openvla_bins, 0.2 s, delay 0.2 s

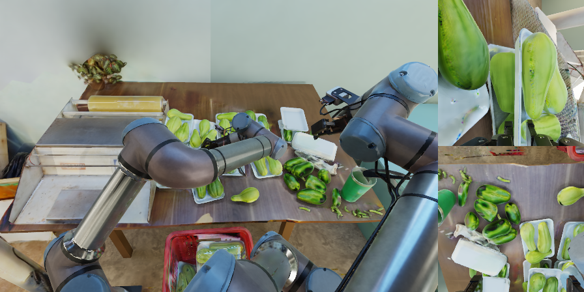R 336 -30 706, -4 27 96, -100 -3 -4, 88. L -91 42 1064, -88 35 34, -48 -67 -56, 17. Camera 898, 3 -69 -72

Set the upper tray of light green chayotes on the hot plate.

128 128 128 128 128 128 255 119 132 131 128 128 128 50
